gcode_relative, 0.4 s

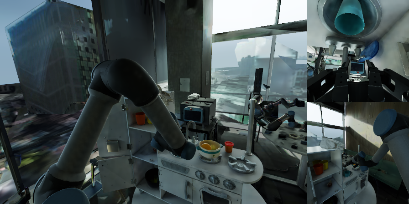R 720 81 134, 72 25 -65, -34 94 -1, 29. Camera -84 -367 585, 77 60 -24, 60 -80 -7

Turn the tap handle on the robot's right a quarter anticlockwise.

G91 G1 X34.4 Y-19.6 Z-12.8 A10.1 B11.5 C-13.7 S29.6
